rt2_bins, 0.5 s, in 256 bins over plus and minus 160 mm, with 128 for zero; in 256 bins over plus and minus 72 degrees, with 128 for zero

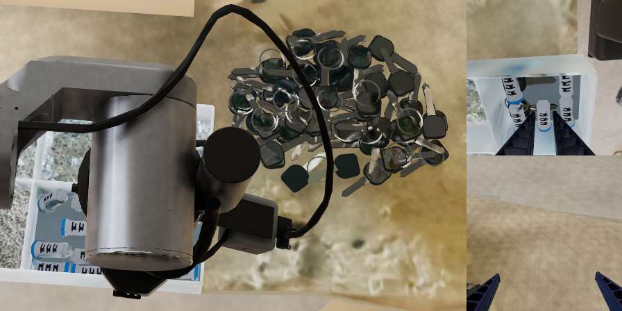R 542 -318 146, 80 21 -57, 26 -96 1, 103. L 300 50 23, 0 0 -100, -100 5 0, 21. Camera 151 7 854, 27 -4 -96, 5 -100 6

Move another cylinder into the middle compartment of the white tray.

0 128 128 128 128 128 128 0 128 128 128 128 128 127 255
